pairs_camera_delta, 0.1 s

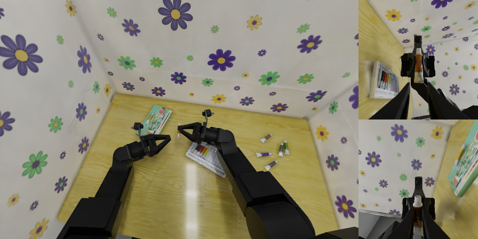R 6 37 619, -97 -22 7, -1 36 93, 11. L -45 73 605, 92 -36 14, 0 -36 -93, 25. Base. Camera 678, 1 -51 -86

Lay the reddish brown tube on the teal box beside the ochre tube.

R: position x=+1 y=-1 z=+1 rotation rx=+0.0 ry=+0.4 rz=+0.1 grip=-11 | L: position x=+1 y=+2 z=+0 rotation rx=-0.2 ry=+0.0 rz=+0.1 grip=+1 | base forward=+0 left=+0 turn_left=+0.0
